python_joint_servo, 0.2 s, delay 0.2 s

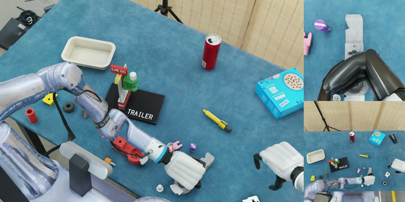R joints 27 -63 33 -47 9 -70 -120, 370 -344 171, -36 23 -90, 54 84 0, 53, tips -27 88 122, -43 128 141, -31 76 72, -48 78 65, -63 79 55. L joints -82 -117 -8 -56 -72 -34 -148, 322 -157 32, 25 -6 -97, -21 -98 0, 31, tips 10 93 116, 31 118 140, 28 79 84, 44 75 72, 59 76 62. Camera -125 -304 1135, 46 31 -83, 55 -83 0
right.servo_j([0.470, -1.098, 0.574, -0.828, 0.165, -1.222, -2.095])
right.gripper.move(0.053)
right.move_thumb(-0.027, 0.088, 0.122)
right.move_index(-0.043, 0.128, 0.141)
right.move_middle(-0.031, 0.076, 0.072)
right.move_ring(-0.048, 0.078, 0.065)
right.move_little(-0.063, 0.079, 0.055)
left.servo_j([-1.424, -2.035, -0.141, -0.973, -1.249, -0.591, -2.575])
left.gripper.move(0.031)
left.move_thumb(0.010, 0.093, 0.116)
left.move_index(0.031, 0.118, 0.140)
left.move_middle(0.028, 0.079, 0.084)
left.move_ring(0.044, 0.075, 0.072)
left.move_little(0.059, 0.076, 0.062)

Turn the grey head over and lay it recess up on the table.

right.gripper.move(0.060)
right.move_thumb(-0.026, 0.088, 0.121)
left.servo_j([-1.435, -2.068, -0.105, -0.900, -1.223, -0.634, -2.630])
left.gripper.move(0.000)
left.move_index(0.031, 0.119, 0.140)
